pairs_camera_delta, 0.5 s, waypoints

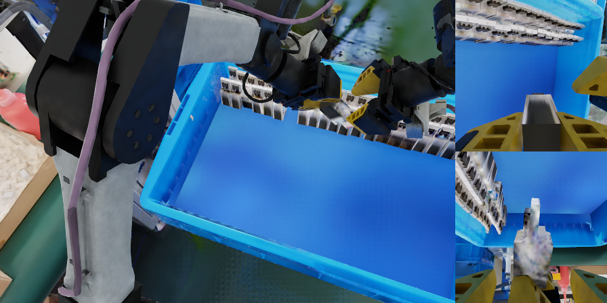R 219 -79 601, -57 19 80, -29 86 -41, 55. L 177 -93 624, 79 31 52, 59 -19 -78, 23. Camera 745, -14 -45 -88

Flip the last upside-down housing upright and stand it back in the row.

R: position x=-7 y=+1 z=+13 rotation rx=-0.2 ry=+0.3 rz=+0.1 grip=+1 | L: position x=-1 y=-1 z=+1 rotation rx=-0.1 ry=+0.4 rz=-0.4 grip=-23
